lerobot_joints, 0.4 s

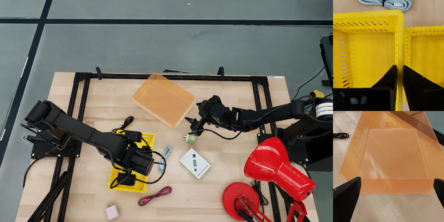R joints -10 84 32 18 21 13, 133 -96 108, 50 69 -53, 81 -59 1, 79. L joints -22 99 83 -71 -12 -16, -90 140 147, 17 -13 -98, -98 10 -18, 6. Camera -306 21 1031, 43 0 -90, 2 -100 1
{"right_j1.pos": -10.2, "right_j2.pos": 84.2, "right_j3.pos": 32.1, "right_j4.pos": 17.6, "right_j5.pos": 21.4, "right_j6.pos": 13.4, "right_grip.pos": 99, "left_j1.pos": -21.5, "left_j2.pos": 98.8, "left_j3.pos": 83.3, "left_j4.pos": -70.8, "left_j5.pos": -12.2, "left_j6.pos": -15.6, "left_grip.pos": 7}

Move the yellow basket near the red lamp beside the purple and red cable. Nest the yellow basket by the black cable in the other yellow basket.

{"right_j1.pos": -10.2, "right_j2.pos": 84.2, "right_j3.pos": 32.1, "right_j4.pos": 17.6, "right_j5.pos": 21.4, "right_j6.pos": 13.4, "right_grip.pos": 100, "left_j1.pos": -36.4, "left_j2.pos": 105.8, "left_j3.pos": 89.9, "left_j4.pos": -73.3, "left_j5.pos": -14.5, "left_j6.pos": -31.3, "left_grip.pos": 0}
